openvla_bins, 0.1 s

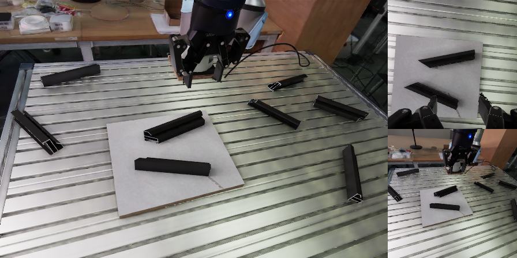R 17 -94 461, -12 63 77, 92 -23 33, 60. Camera 494, 13 -68 -72

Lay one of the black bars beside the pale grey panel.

123 139 129 130 110 108 141
